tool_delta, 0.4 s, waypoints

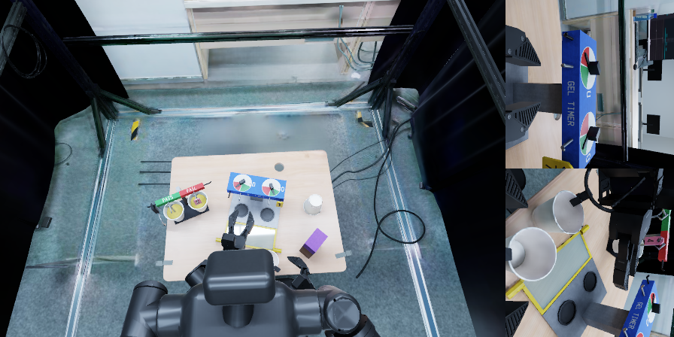R 84 1244 149, -58 58 57, 70 -1 72, 107. L -49 1219 360, 20 31 93, 98 -2 -21, 46. Camera 1379, -1 91 42, 100 1 0

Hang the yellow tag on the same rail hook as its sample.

R500500500500500500499 L497628531463507513501
